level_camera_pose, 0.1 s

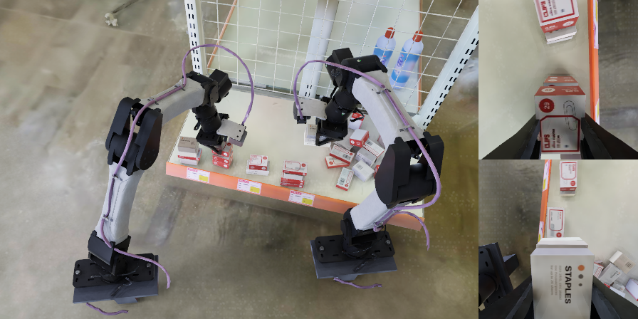R 208 834 636, -25 97 3, 13 0 99, 36. L -53 971 702, 24 97 -9, -32 -1 -95, 32. Camera 1050, 0 83 56, 100 0 0
R552709409475597503513500599036 L487743426524597491468499405032

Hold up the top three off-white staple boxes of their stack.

R552709409475597503513500599000 L487745426523597491468498405064
